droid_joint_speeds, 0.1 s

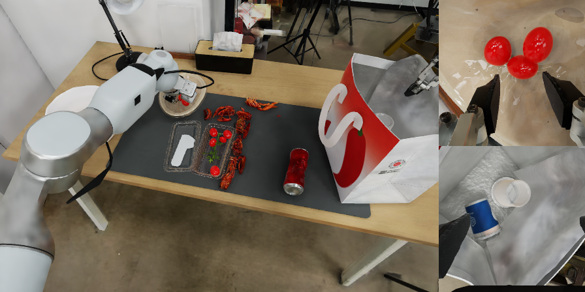R joints 70 68 -129 38 70 -26 -74, 702 -359 337, 33 4 -94, 81 -52 26, 98. L joints -27 -75 85 -26 -10 3 44, 849 273 42, 57 9 -81, -81 24 -54, 40. Camera 136 -28 753, 58 12 -80, 20 -98 0

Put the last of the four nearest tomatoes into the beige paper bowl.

[0.00, 0.00, 0.00, 0.00, 0.00, 0.00, 0.00, 0.00, 0.07, 0.03, -0.37, -0.02, 0.41, 0.02, 0.08, 0.54]
